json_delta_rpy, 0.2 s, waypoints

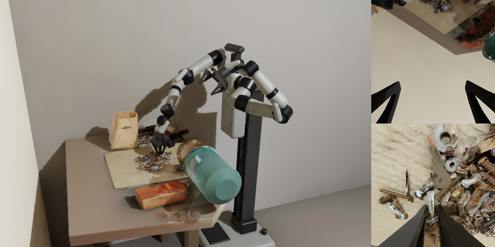R 478 76 14, 0 0 -100, 92 39 0, 16. L 279 255 419, 79 -1 -61, -32 84 -44, 89. Camera 918 1698 806, -32 -88 -34, -94 34 0

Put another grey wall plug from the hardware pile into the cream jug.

{"right": {"position": {"x": -2.9, "y": 0.4, "z": -3.9}, "rotation": {"roll": 0.5, "pitch": 0.5, "yaw": 0.1}, "grip": 0.00}, "left": {"position": {"x": 0.0, "y": 0.0, "z": 0.1}}}
